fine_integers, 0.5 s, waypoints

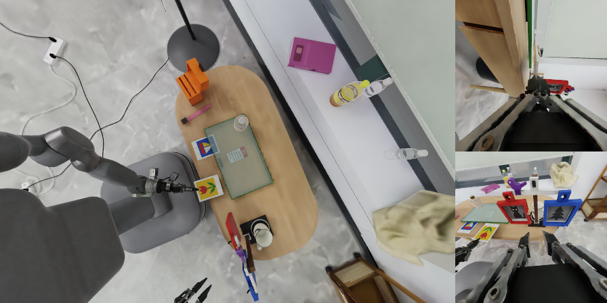R 167 -343 213, 81 15 -57, 19 -98 0, 29. L 219 -18 33, 89 -45 -4, 4 -1 100, 3. Camera 411 54 841, 2 6 -100, 93 -37 0
16692,-34270,21270,-26975,-2615,-14145,2915,21896,-1847,3320,14240,8912,8350,286

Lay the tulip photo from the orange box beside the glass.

16693,-34268,21272,-26981,-2623,-14149,3040,21953,-2467,3045,14207,8905,8359,0
